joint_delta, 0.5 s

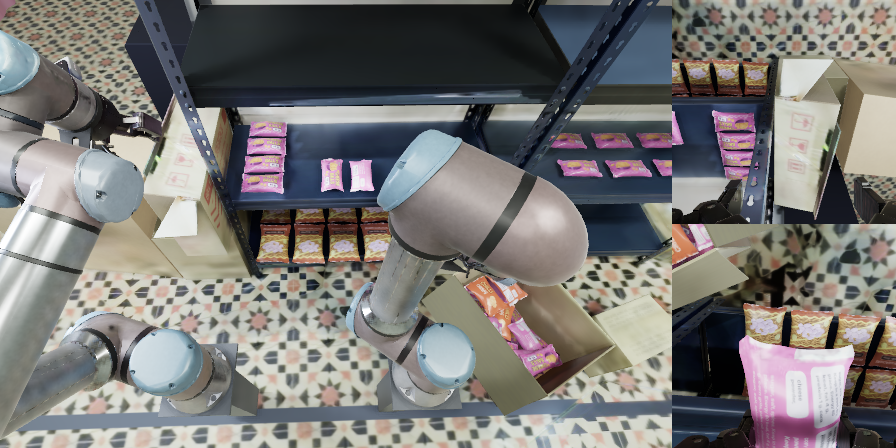R joints 53 -84 146 -172 -72 -39, 457 -344 610, 45 4 -89, -10 99 0, 63. L joints 72 -127 112 -103 -81 -16, 374 336 993, 50 1 -87, -3 100 -1, 88. Camera -147 -35 1507, 53 -3 -85, -3 -100 2

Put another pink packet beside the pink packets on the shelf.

R722667285473393770501
